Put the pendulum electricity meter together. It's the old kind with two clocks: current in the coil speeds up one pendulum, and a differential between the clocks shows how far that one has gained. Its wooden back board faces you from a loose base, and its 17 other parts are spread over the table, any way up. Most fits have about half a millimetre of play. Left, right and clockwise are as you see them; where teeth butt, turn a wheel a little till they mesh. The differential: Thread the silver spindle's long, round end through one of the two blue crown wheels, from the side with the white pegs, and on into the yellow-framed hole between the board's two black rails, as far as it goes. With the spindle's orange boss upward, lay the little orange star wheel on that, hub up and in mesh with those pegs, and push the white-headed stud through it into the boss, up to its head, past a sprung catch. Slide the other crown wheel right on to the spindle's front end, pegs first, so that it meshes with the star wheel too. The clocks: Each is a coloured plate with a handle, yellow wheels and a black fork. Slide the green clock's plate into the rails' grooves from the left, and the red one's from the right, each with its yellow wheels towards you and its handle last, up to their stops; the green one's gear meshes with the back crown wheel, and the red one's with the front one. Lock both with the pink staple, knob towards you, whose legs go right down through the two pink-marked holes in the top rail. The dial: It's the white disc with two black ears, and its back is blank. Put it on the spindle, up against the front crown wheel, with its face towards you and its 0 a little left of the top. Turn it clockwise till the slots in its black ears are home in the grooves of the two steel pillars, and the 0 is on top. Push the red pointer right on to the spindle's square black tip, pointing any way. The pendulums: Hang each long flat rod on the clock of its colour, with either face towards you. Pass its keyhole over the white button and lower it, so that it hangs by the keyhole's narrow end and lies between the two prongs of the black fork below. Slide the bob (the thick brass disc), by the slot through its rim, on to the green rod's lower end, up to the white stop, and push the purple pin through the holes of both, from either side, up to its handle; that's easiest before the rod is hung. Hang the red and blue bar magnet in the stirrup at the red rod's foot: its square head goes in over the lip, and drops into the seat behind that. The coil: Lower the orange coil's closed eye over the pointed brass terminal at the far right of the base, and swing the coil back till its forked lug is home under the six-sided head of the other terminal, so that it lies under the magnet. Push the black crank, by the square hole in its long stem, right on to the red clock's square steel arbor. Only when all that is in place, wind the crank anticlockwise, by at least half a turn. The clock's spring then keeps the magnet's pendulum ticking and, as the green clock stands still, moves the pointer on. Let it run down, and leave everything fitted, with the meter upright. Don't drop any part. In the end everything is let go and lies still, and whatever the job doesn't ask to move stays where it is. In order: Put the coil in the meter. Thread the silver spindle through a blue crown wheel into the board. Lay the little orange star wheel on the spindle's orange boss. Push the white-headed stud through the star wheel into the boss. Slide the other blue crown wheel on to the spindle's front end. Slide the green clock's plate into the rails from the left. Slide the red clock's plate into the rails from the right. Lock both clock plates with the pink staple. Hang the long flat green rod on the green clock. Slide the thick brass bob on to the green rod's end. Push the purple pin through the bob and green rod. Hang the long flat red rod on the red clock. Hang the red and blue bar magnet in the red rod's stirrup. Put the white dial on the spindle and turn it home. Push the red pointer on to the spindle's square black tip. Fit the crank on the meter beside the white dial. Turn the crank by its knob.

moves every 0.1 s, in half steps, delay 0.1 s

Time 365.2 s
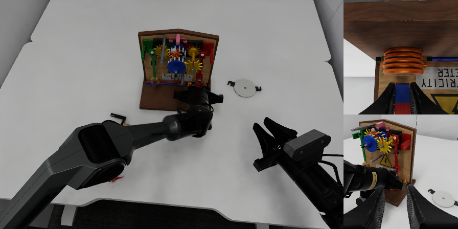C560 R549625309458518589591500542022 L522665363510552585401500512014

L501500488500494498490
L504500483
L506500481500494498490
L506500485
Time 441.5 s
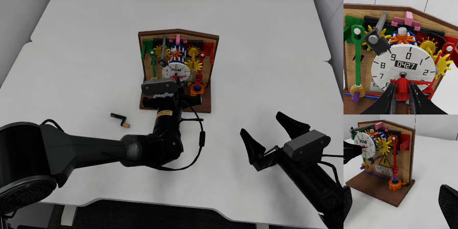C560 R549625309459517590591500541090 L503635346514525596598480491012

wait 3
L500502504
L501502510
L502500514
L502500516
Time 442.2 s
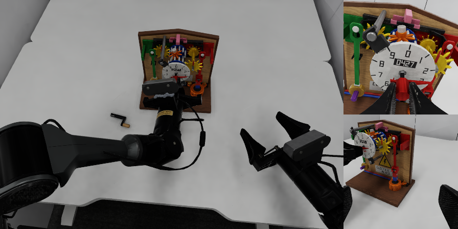C560 R549625309459517590591500541090 L503635347514525596597480491012

L502498514
L501500510
L501500508
L501500508
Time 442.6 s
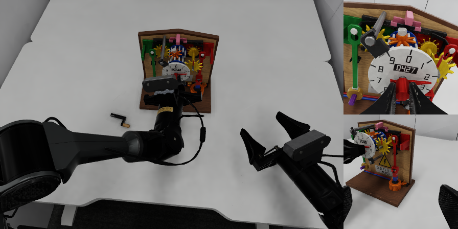C560 R549625309459517590591500541090 L503635349514525596597479491012

L501500506
hold
hold
hold
L500500502498500502516
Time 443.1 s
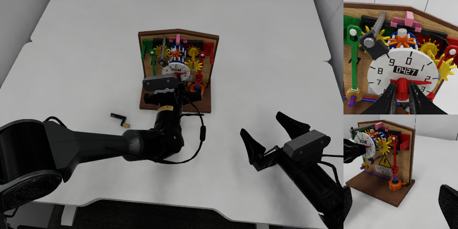C560 R549625309459517590591500541090 L504635350514525596597479491012

L500500502498500502516
L500500502498500502513
hold
L498502498
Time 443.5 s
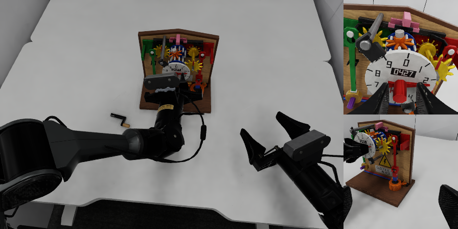C560 R549625309459517590591500541090 L504635350515525596598480490027

hold
hold
hold
hold
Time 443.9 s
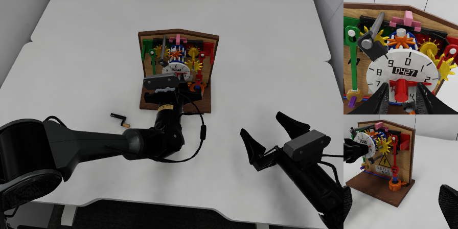C560 R549625309459517590591500541090 L504635350514526596598480491027

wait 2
L498496486
L499496474
L495492456
L494486442
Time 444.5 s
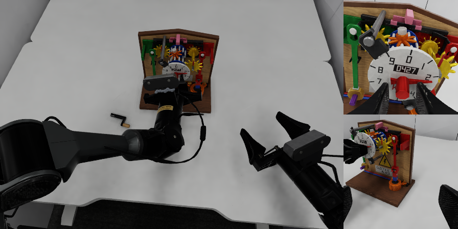C560 R549625309459517590591500541090 L504636349514527595598480491027

L491474413500500500500
L486466391500502500500
L516462406497530512500
L545464435497558525500
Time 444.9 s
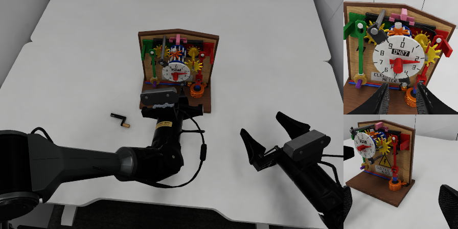C560 R549625309459517590591500541090 L504632335516528595597480489027

L564472461498580536500
L571480470501592544500
L555492470505592550500
L540500463510592553500
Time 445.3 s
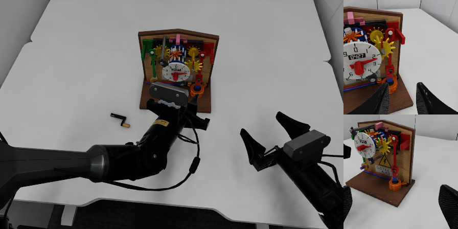C560 R549625309459517590591500541090 L513627329547535581587496451027

L516512460512590557500
L498522460513588561500
L468538469513584565500
L449548477511580567500
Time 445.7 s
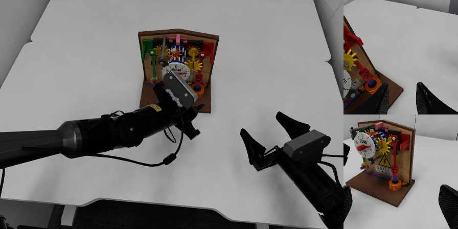C560 R549625309459517590591500541090 L515629324568550553550521416027

L421556498508574570500
L397566517502568574500
L376570540496556571500
L363576553491544569500
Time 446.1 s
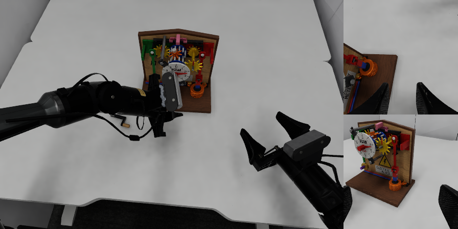C560 R549625309459517590591500541090 L502637325561574529503534406027

L358576562485530562500
L356570566482522556500
L352566560480514553500
L347564555477510551500
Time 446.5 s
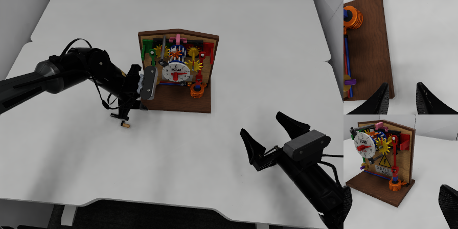C560 R549625309459517590591500541090 L480648337537592514477524406027

L351568540477508545500
L359570531474506541500
L397582515479504530500
L434590505486502522500
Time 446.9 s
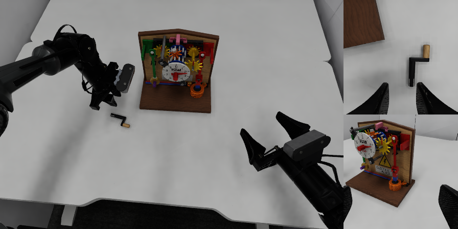C560 R549625309459517590591500541090 L456659346515599502471507405027

L470578497491502511500
L491564493496502504500
L497540494
L499522494
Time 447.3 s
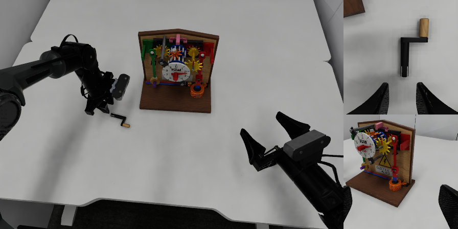C560 R549625309459517590591500541090 L451670346509600497470500405027

L499512494
L499510494
L497508492
L497508492
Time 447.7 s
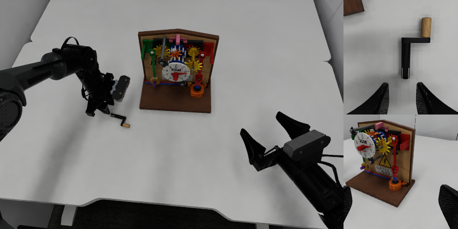C560 R549625309459517590591500541090 L451671346509600498470501405027

L499508494
L500504498
hold
hold
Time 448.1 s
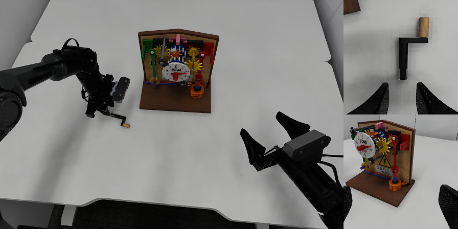C560 R549625309459517590591500541090 L450671345509600497470500405027

hold
L502512498
L504522498
L504528498
L506524497
L506514499
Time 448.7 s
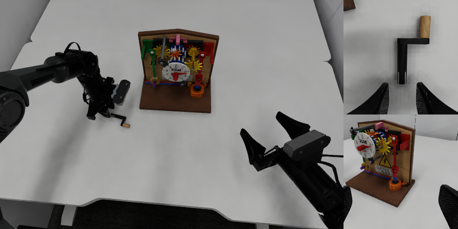C560 R549625309459517590591500541090 L450675345508600497470499405027

L506512499
L506514499
L508516497
L508518497
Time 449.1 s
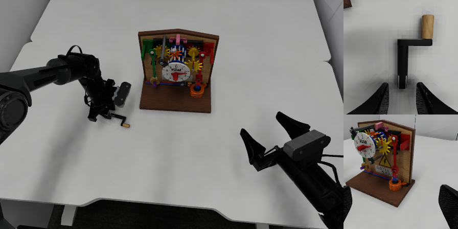C560 R549625309459517590591500541090 L450677345508600497470500405027

L508512497
L506506499
L506500499
L506500499
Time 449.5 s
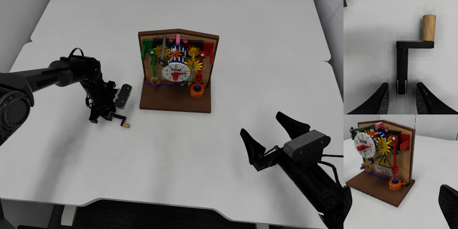C560 R549625309459517590591500541090 L451679345508600497470500405027

L506500499
L506500499
L506500499
L506500499
L506500499
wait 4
L500500500500500500472
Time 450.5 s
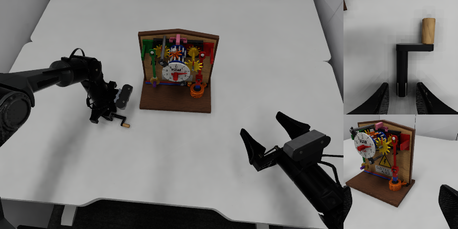C560 R549625309459517590591500541090 L451679345508600497469500405027

L500500500500500500472
L498500500498500500486
L498500498498500500491
L498500500500500500491
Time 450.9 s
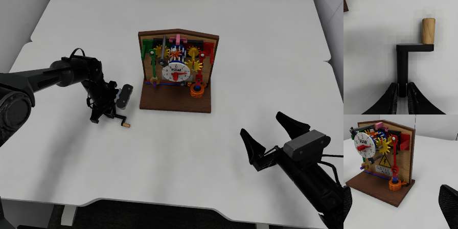C560 R549625309459517590591500541090 L452679345508600497469500405010

L498500500500500500491
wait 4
R490498505506492485500 L506484499502500498491
R481498508513486470500 L516466498504498496491
R468496518524474445500 L548440495513496487491
R456494523534466428500 L578418492522496480491
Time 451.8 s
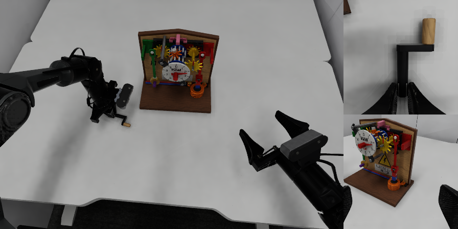C560 R548625309457517589589491544090 L453678345510600498469501405010

R450494525541462417500 L607398480531494468491
R446496524545460415500 L624388474536492462491
R444498524549460416500 L625378464535488456491
R442498522551460418500 L620372459535488452491
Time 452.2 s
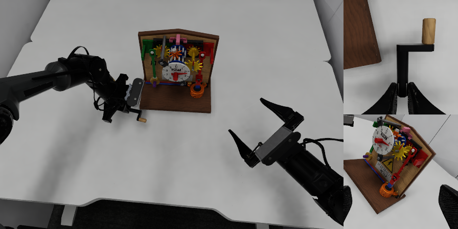C560 R540624313447518583565446554090 L469663341525596513472520406010

R442500520554460420460 L605374452531486450491
R440500521556460422460 L593376450527486451491
R440502519558460423460 L571392452521486455491
R437502517560460425466 L556404458518488462491
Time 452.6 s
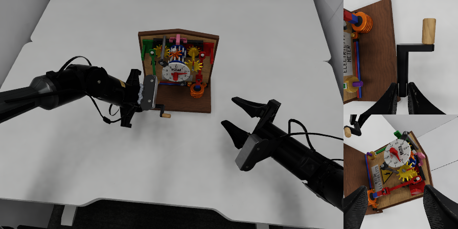C560 R531624316437520575522412542051 L486645333546584529484540410010

R435502515565460429479 L537426470513490470491
R433502515565460431493 L526442477510492477491
R431502514567458432500 L513462489506494485491
R429502512569458434500 L508476495503494490490
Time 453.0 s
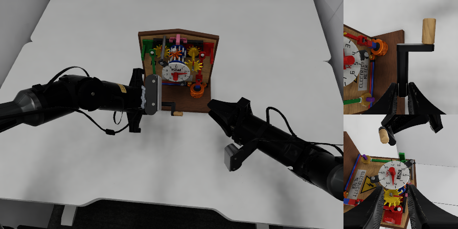C560 R521625319428521566479403508024 L492635328556575536493548412010

R431504510566462441500 L504482500503496494490
R435506509561466447500 L502484502503496494490
R447506512542476465500 L502484502503496494490
R457506515526486479500 L502484502504496496490
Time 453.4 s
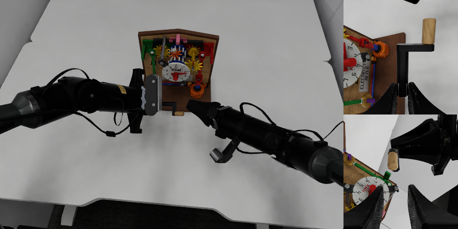C560 R510626320421523557453418469024 L492634327557574537494548412010

R475504511513494491500 L502486500
R487500507506498495500 L502492500
R495498507 L500496502
R496496504
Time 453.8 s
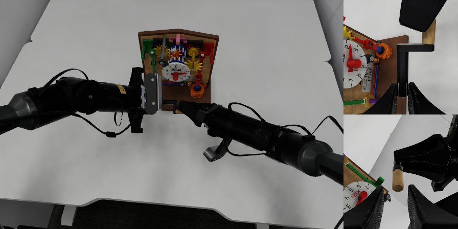C560 R506627321420523555450423460024 L493633327558572538497549413010

R496496504
R496498504
R496498502
hold
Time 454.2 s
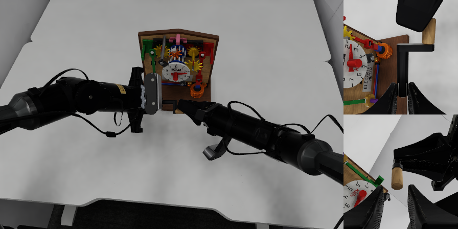C560 R506626322420524555449424459024 L493633327557572539497549413010

hold
hold
hold
R491502507
R483502510
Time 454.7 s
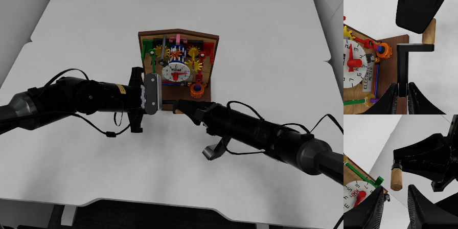C560 R506627322420524555449424459024 L493633327557572539497549413010

R481504512
R485504512502500500500
R487504511
R487504511
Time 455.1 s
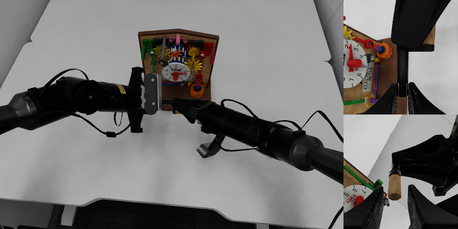C560 R503627324420524555450424460024 L493633327557572539497549413010

R487502511
R487502511
R491502509
R496502504
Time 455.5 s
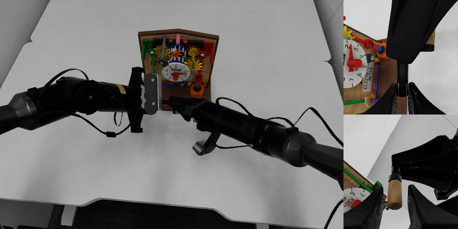C560 R500628325420524555450424460024 L493633327557572539497549413010

hold
hold
hold
R500500500502500500476
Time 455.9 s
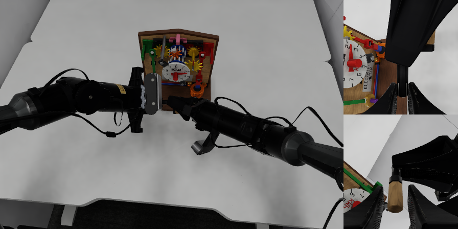C560 R500628326420524555450424459024 L493633327557572539497549413010

R500500500502500500476
R500498500502500500490
R500500500500500500490
R500500500500500500490
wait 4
L500500500500500500516
L500498500500500500516
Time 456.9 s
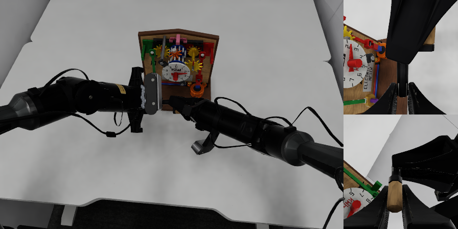C560 R500628326420524555449424459011 L493633327557572539497549413011

L500500500500500500512
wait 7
L491492495
L483482492
R515492492498502502490 L474472485
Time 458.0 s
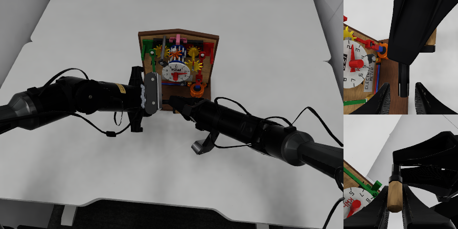C560 R500628326420524555449424459011 L493632327558572539497550413024

R531484487498502504490 L466470480
R523462493487514528490 L446468482498492500500
R511442505475524551490 L426468486498484500500
R498432522464534572490 L399484515505460491500
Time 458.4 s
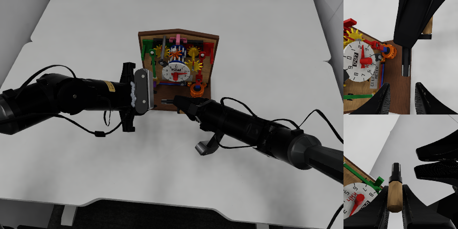C560 R503626325421521558452420465011 L488625325558570541498551414024

R493430531458538581490 L380502539510442483500
R496438535457538585490 L372510558517432470500
R502448536457538585490 L372504566524432461500
R508462535455538585490 L385494557526440457500
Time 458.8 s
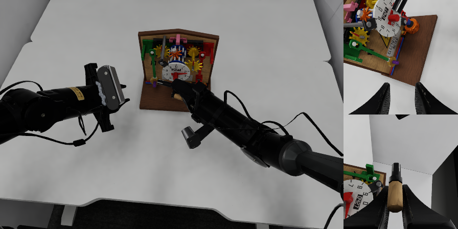C560 R501616330430505572486401493011 L470625330550562561528555421024

R509478525470526558490 L421490537518462464500
R511482525470528558490 L425488530518468458500
R513488523469530566490 L431490514514478448500
R515492523462536579490 L431492497511484436500
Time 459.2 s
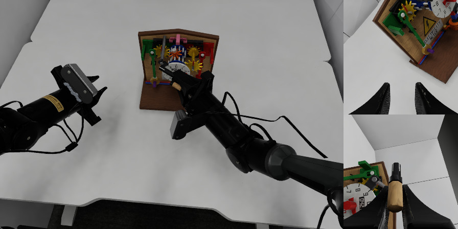C560 R502614334444499583521403513011 L455624337542545579558554438024

R522504520459540583490 L454496467502496427500
R526514515459542583490 L474500446494506424500
R531528507459544583490 L493502434486512429500
R532538499458546581490 L505504431481516438500
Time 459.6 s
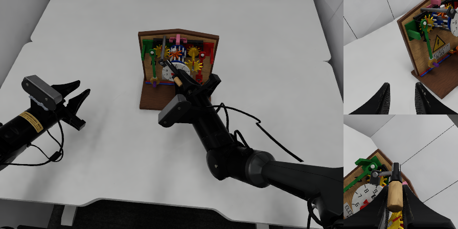C560 R504616337465501594564427525011 L447625332552526581577527442024

R533550488458550579490 L508502443485514453500
R532558482460552577490 L507500455486512467500
R532570476460554575490 L503500474492506481500
R531578472462556573490 L501500488497502490500
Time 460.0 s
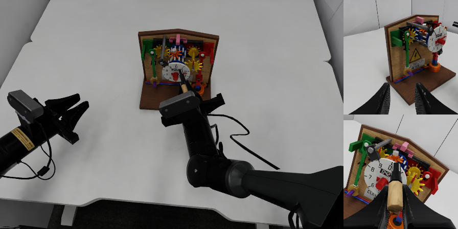C560 R509626335490516598593467515011 L448625324563519576576503436024

R528562503470546556490 L497502494
R526544533480536540490 L496502496
R517518548490518521490 L496502498
R514504551497508508490 L496504498
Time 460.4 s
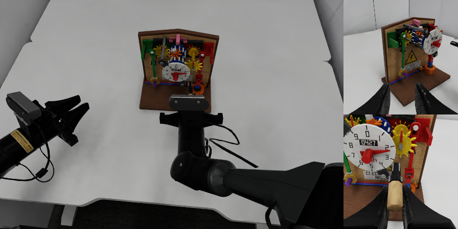C560 R513635335507532595600497494011 L448624323564517575576500435024

R508498533 L496502498
R504496518
R501496508
R499496506
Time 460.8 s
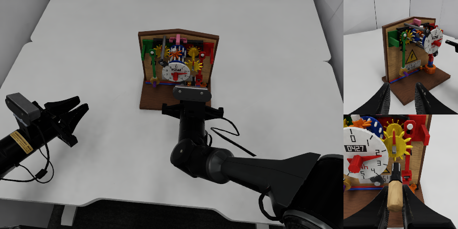C560 R514636339509534594600500490011 L448625323564517575576500435024

R499496506
R499496506
R501494506
R500496504
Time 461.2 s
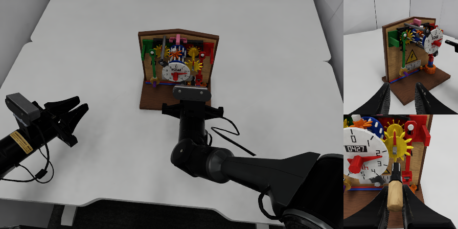C560 R514636340509533594600500491011 L448625323564517575576500435024

hold
hold
hold
hold
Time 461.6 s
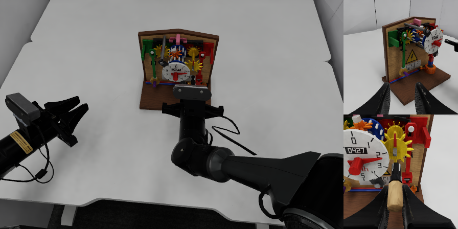C560 R514636340508533594600499491011 L448625323564517575576500435024

R500498504
R501500508
R501498512
R501500512
R499500512
R499500512
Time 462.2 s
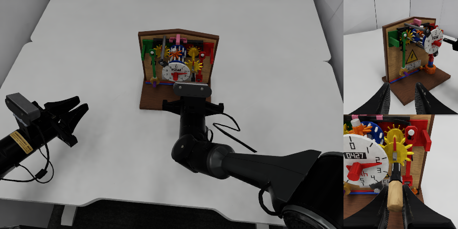C560 R514635342509533594600500491011 L448625323564517575576500435024

R499500512502498498490
R501500512
R501500508
R500500504
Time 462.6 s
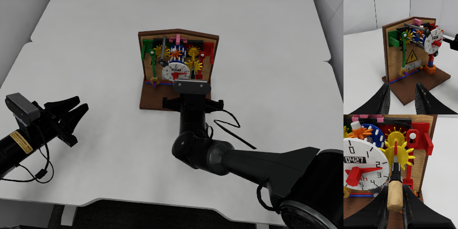C560 R514635344508532594600499492011 L448625323564517575576500435024

R498502502
hold
hold
hold
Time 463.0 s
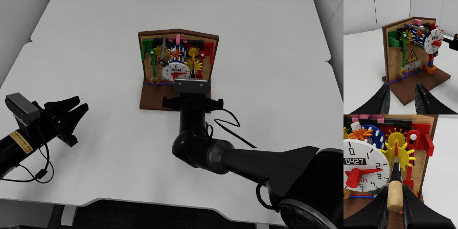C560 R514635345508532594600499492011 L448625323564517575576500435024

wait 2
R501500506
R501500512
R503500510
R501502512
R502502514
